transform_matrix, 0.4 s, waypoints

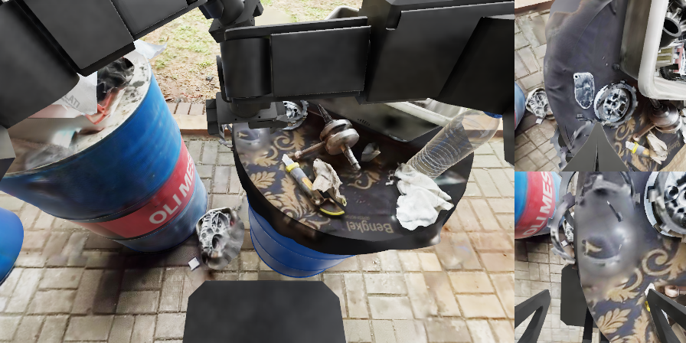R 533 48 74, 16 2 -99, 13 -99 0, 98. L 713 34 138, 7 -48 -88, -38 -83 42, 0. Base. Camera 219 25 448, 50 0 -87, 0 -100 0
right matrix: 0.979 0.129 0.159 0.533 0.127 -0.992 0.022 0.048 0.160 -0.001 -0.987 0.074; gripper: 0.098
left matrix: 0.921 -0.383 0.075 0.713 -0.305 -0.825 -0.476 0.034 0.244 0.415 -0.876 0.138; gripper: 0.000
base: 0.000 0.000 0.000

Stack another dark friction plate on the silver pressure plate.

right matrix: 0.987 0.073 0.140 0.550 0.071 -0.997 0.014 0.069 0.141 -0.004 -0.990 0.039; gripper: 0.100
left matrix: 0.921 -0.383 0.075 0.713 -0.304 -0.825 -0.476 0.034 0.244 0.415 -0.876 0.138
